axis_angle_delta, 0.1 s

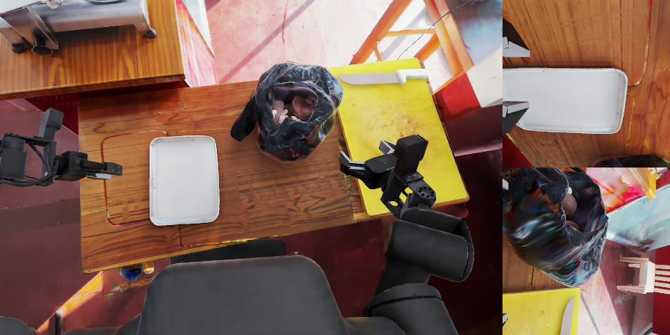R 364 -322 225, 79 23 -56, 28 -96 0, 107. L 317 315 127, 4 -65 -76, 5 -75 65, 47. Camera 150 8 859, 24 -9 -97, -2 -100 9

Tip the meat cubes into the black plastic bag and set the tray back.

left position: 0.2 1.0 1.6; rotation: 0.00 -1.00 -0.02 0.5; gripper: 5.3
